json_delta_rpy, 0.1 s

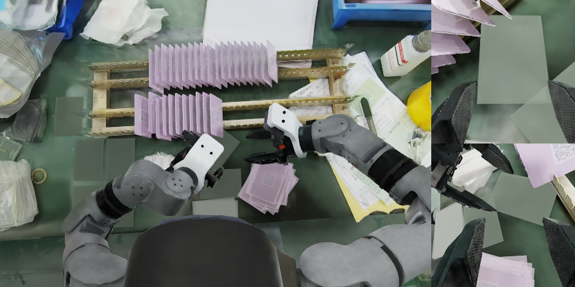R 218 -77 69, 0 85 -52, 90 -23 -38, 49. L 205 7 27, 45 -36 -82, -64 -77 -2, 62. Camera 105 -4 696, 19 -1 -98, -4 -100 0

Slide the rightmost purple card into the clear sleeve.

{"right": {"rotation": {"roll": 0.5, "pitch": 0.7, "yaw": -1.5}, "grip": 0.60}, "left": {"position": {"x": -3.7, "y": 1.8, "z": 0.9}, "rotation": {"roll": 0.1, "pitch": 0.2, "yaw": -0.1}, "grip": 0.62}}
